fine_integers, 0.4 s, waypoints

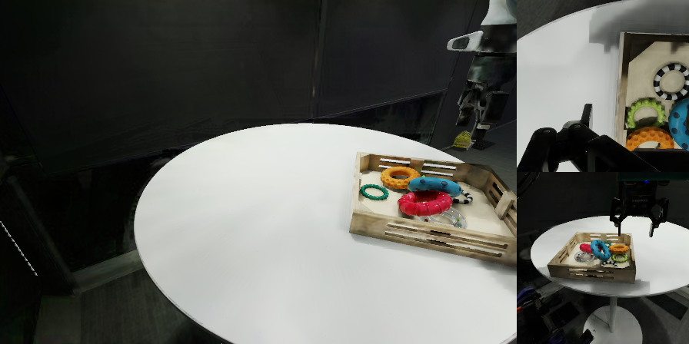R 500 -124 133, -1 0 -100, -64 77 1, 88. Camera 277 566 357, 76 -43 -49, -51 -86 -4
49968,-12425,13282,10647,-29507,-65,8817

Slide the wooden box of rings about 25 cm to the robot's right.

50269,-12465,13404,10675,-29577,15,8820
